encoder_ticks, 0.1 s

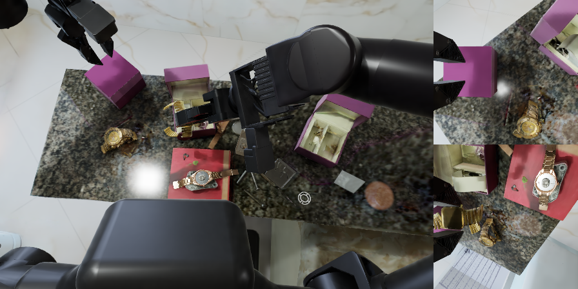R joints 36 -143 -47 -121 11 -30 10, 337 41 195, 5 66 -75, -42 69 59, 34. L joints -128 51 -122 -92 20 -2 -85, 489 266 185, -1 0 -100, -80 60 1, 25. Camera 113 -52 761, 29 4 -96, 9 -100 -1
2460,426,1512,677,2177,1709,2158,34,586,2624,663,999,2278,2026,1082,25

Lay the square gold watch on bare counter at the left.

2485,400,1489,669,2082,1796,2161,28,586,2624,663,999,2278,2026,1082,26
